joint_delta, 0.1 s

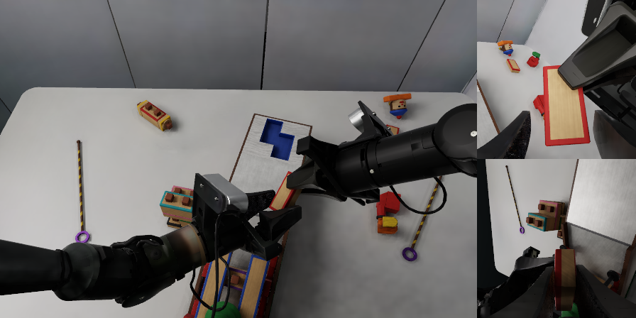R joints 22 74 -51 45 50 6, 237 -82 230, 21 67 -71, -4 -72 -69, 15. L joints -60 93 -27 0 -54 -35, 212 -54 201, 50 -85 -15, -67 -49 56, 50. Camera -35 5 665, 58 1 -81, 1 -100 0

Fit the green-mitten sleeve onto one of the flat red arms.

R500500500500500500485 L499500497496498501499
